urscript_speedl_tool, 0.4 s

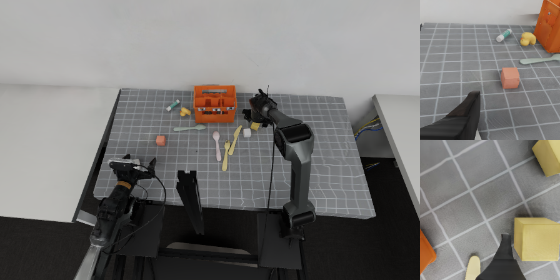R 228 898 598, 13 97 22, 88 -1 -48, 60. L -261 796 358, 20 36 91, 98 -7 -18, 100. Camera 941, 0 87 49, 100 -1 0

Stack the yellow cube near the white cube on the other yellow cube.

speedl(in_tool([-0.006, -0.001, 0.028, 0.00, 0.00, 0.00]), a=5) # right
rq_move(102) # right
speedl(in_tool([0.000, 0.000, 0.000, 0.00, 0.00, 0.00]), a=5) # left
rq_move(0) # left
